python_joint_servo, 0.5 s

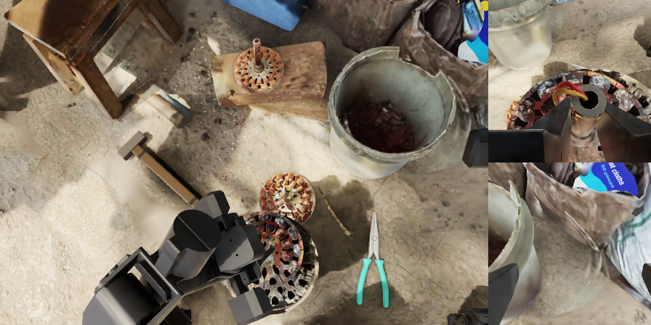R joints -1 70 74 -45 0 0, 351 -317 283, 76 -2 -65, -3 -100 0, 86. L joints -44 58 82 -67 16 15, 144 104 334, 31 -69 -66, -91 -41 0, 12. Camera 75 86 980, 30 8 -95, 2 -100 -8
right.servo_j([-0.013, 1.220, 1.290, -0.784, 0.007, 0.005])
right.gripper.move(0.086)
left.servo_j([-0.770, 1.007, 1.427, -1.177, 0.283, 0.259])
left.gripper.move(0.012)

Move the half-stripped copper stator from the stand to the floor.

left.servo_j([-0.584, 1.190, 1.785, -1.373, 0.301, 0.279])
left.gripper.move(0.000)
